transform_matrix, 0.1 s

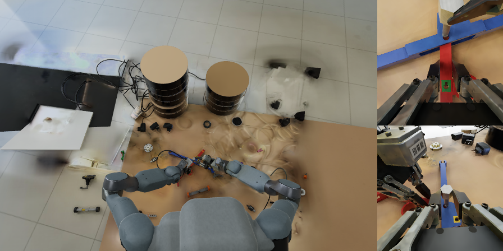R 434 -2 85, 37 78 -51, 91 -42 0, 20. L 405 31 21, 35 -37 -86, -70 -71 2, 18. Camera 66 52 1517, 40 -2 -92, -5 -100 0
right matrix: 0.214 0.906 0.365 0.434 0.467 -0.423 0.777 -0.002 0.858 0.004 -0.514 0.085; gripper: 0.020
left matrix: 0.620 -0.703 0.349 0.405 -0.599 -0.711 -0.369 0.031 0.507 0.020 -0.861 0.021; gripper: 0.018

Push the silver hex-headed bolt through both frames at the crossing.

right matrix: 0.215 0.907 0.361 0.432 0.469 -0.421 0.777 -0.002 0.857 0.002 -0.516 0.081; gripper: 0.000
left matrix: 0.620 -0.704 0.348 0.406 -0.599 -0.710 -0.370 0.031 0.507 0.021 -0.861 0.021; gripper: 0.000
